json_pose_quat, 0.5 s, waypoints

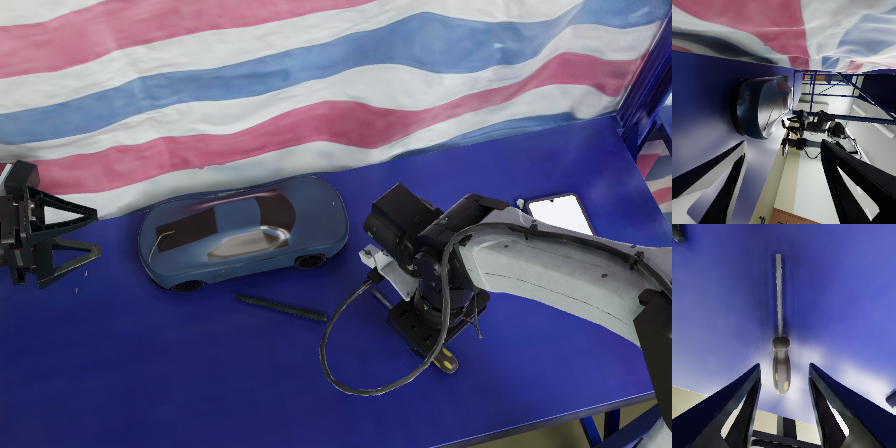R 253 -170 35, 1 0 -100, 48 -88 0, 52. L 445 211 106, 3 -97 -25, 2 -25 97, 78. Camera -22 10 833, 49 -11 -86, -23 -97 0
{"right": {"position": [0.253, -0.170, 0.035], "rotation": [0.000, -0.969, -0.245, -0.007], "gripper": 0.052}, "left": {"position": [0.445, 0.211, 0.106], "rotation": [0.613, 0.790, 0.018, 0.006], "gripper": 0.078}}

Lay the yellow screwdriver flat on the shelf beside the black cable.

{"right": {"position": [0.250, -0.171, 0.016], "rotation": [-0.002, -0.969, -0.246, 0.009]}}
